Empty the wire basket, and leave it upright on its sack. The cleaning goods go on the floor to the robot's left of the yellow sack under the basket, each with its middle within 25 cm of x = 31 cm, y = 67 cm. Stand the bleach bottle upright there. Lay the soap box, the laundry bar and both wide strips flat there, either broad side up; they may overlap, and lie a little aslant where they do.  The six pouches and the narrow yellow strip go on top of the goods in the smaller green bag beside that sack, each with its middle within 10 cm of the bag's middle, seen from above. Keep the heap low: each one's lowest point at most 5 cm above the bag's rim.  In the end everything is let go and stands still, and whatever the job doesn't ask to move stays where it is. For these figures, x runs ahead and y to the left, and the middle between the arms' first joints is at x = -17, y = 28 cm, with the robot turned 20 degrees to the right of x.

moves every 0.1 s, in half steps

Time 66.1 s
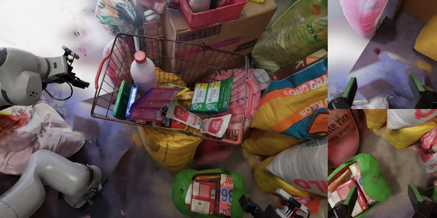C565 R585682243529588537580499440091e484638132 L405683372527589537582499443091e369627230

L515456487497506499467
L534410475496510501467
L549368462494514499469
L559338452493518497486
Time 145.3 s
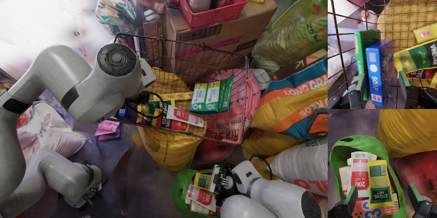C565 R550690263464591522530489595090e520622140 L469650328487596525598516487062e388617238

R493410486498512504500 L503518501
R490400485496512505500 L503518501
R493416486498510504500 L503516501
R492414488499510503500 L502510499
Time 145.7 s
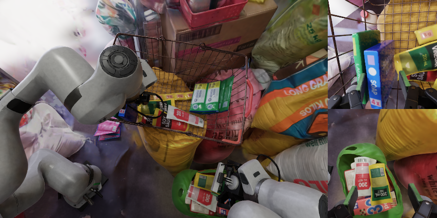C565 R548678263463590524533488594090e520623139 L469652329487596525598517487062e388617238

R490412490499510503500 L502506496
R486402490501512504500 L502504496
R490418490499510503500 L502502496
R490414492502510503500 L508506494496500491500
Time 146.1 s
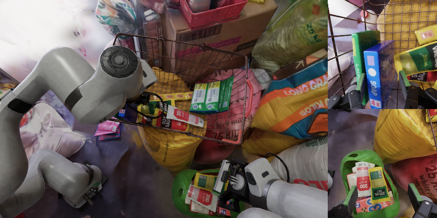C565 R547667264462588528537487592090e519623138 L469653329487596525598517488062e388617238

R489412495505512504500 L514510495494500485500
R489402498507514503500 L519514492490498478500
R492420496504512502500 L513512491491498480500
R492416498507514500500 L505508489492500484500
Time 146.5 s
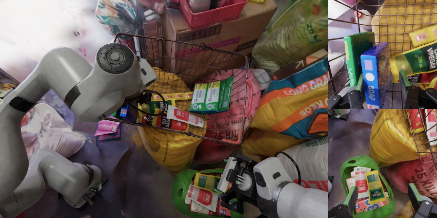C565 R546654265462586534541483589090e519623138 L471654330493597523599510488063e388617239

R494414502510516500500 L501504487495500489500
R493406507513520501500 L499502484496502491500
R495422503510516500500 L499500484497502492500
R498422508513518498500 L498500482495502493460
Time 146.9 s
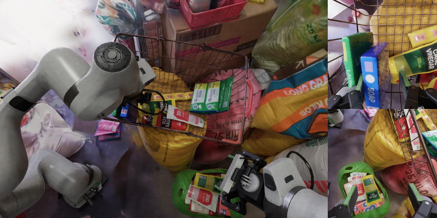C565 R544642267464583542547477585090e518624137 L472655330495597522599508488062e388617238

R500418514515520497500 L497500485497502495460
R502410521518524498500 L498500489498502497460
R501426516513520498500e487504495 L498500494499502498460
R502426521513520498500e488500501 L499500498500502500471
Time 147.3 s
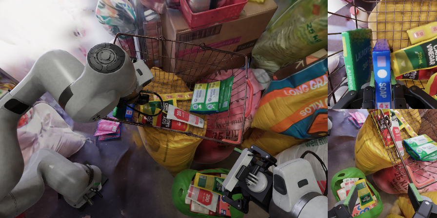C565 R544631271468579552553469579090e517624136 L471654328497598522599505488026e386618237

R501424526515520497500 L500502500498502501474
R499414534517522496500 L500502500498502501475
R498432528512518497500 L500502500498502501475
R495436539508516497500
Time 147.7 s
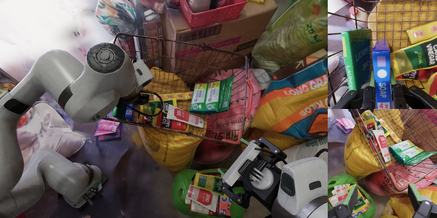C565 R544620275474574561558461571090e516624137 L471655328498598521599505488026e386618237

R496440551505514497500
R498436569505514497500
R501450562501512497500
R497472577492504498500 L497482509
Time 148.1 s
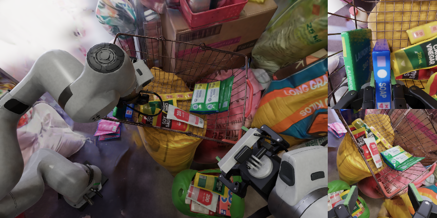C565 R542612281478572566560457567090e516622141 L471655328498598521599505487026e386618237

R492492588482498498500 L496464519
R488504600476494500500 L495446528
R483518596468488500500 L498416536
R481526590465486502500 L504392541503498498490
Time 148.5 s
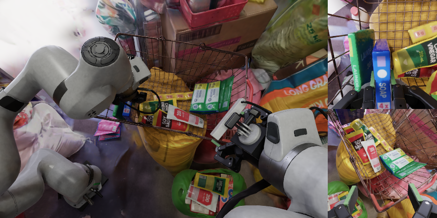C565 R539614293476578558557463573090e518616153 L470651329498598520599505486026e386618238

R481532583464484500500 L508376548
R489522558472488502500 L509398545
R491522550474486501500 L512396535505498497490
R490526543474484501500 L515394529507500495490
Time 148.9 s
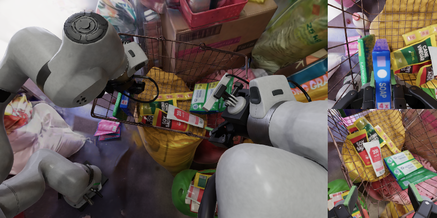C565 R536619302472585545552474581090e521612169 L470639331502598521599502486026e388616241

R488532542471482500500 L515382521507500493490
R491528537476484500500 L512396518507500495490
R493532543474484501500 L516394509507500493490
R492538544474482501500 L520396501508500490490
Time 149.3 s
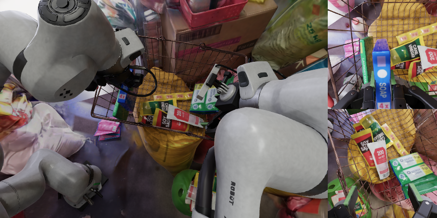C565 R534624307468589532546485587090e523611180 L471627330506597524599498484026e389615243

R490542546471480500500 L523390491508500487490
R495534539476484500500 L524404493505500489490
R494538541476482500500 L526404485505500487490
R494542541473482499500 L529402478504502485490
